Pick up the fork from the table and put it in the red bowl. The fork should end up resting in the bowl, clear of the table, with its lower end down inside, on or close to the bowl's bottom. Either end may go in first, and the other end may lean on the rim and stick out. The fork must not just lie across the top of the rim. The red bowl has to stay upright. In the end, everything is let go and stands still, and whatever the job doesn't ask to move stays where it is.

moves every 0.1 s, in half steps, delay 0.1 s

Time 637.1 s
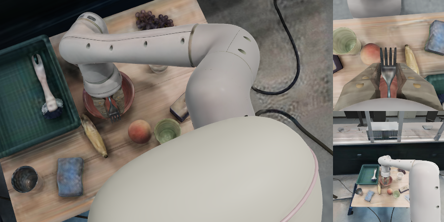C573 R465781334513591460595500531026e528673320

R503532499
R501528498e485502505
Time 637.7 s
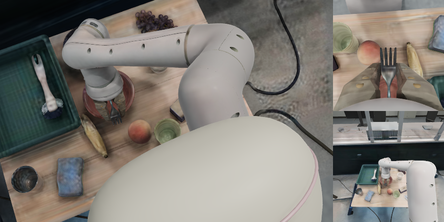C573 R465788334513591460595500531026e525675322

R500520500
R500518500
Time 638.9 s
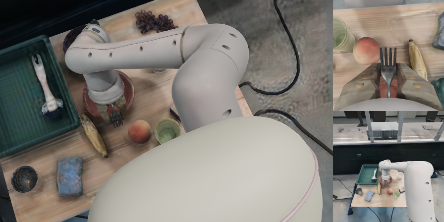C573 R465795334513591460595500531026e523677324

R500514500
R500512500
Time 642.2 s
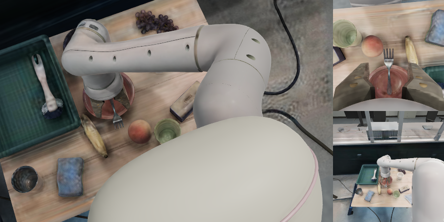C573 R464775336507597476595500531069e531662312

R500466500507500503500
R500466500507500503500
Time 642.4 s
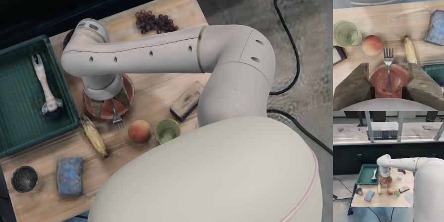C573 R464772336507597479595500531069e533660310

R500468500507500503500
R500472500507500503500
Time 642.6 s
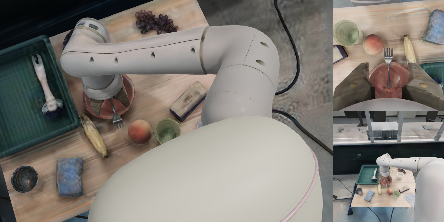C573 R465769336506598481595500531069e534658308

R499484497
R501494498
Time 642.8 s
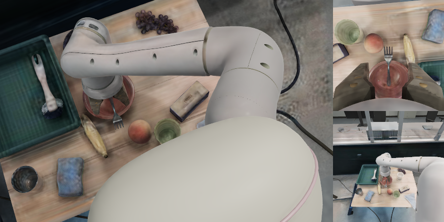C573 R464767336505598483595501531069e535657307

hold
hold
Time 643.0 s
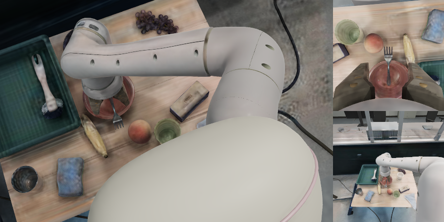C573 R465767336505598483595501531069e535657306

hold
hold
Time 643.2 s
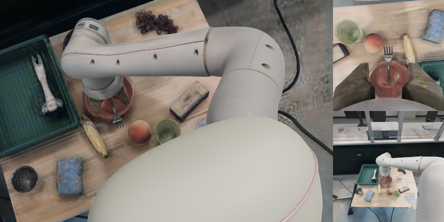C573 R465767336505598483595501531069e535657306

hold
hold
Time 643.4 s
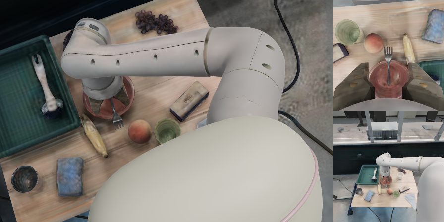C573 R465767336505598483595501531069e535657306

hold
hold
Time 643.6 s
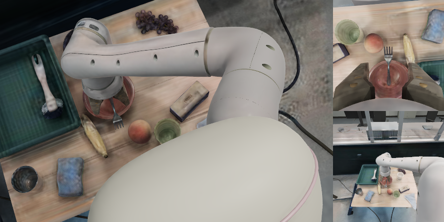C573 R465767336505598483595501531069e535657306

hold
hold
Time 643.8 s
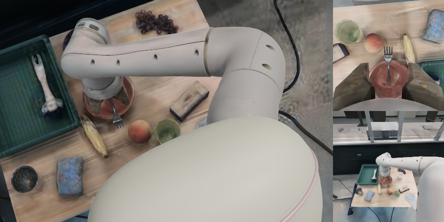C573 R465767336505598483595501531069e535657306

hold
hold
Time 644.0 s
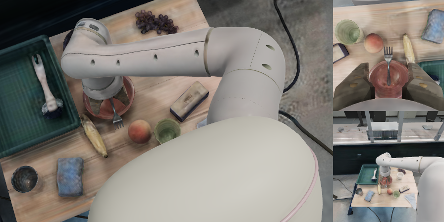C573 R465767336505598483595501531069e535657306

done
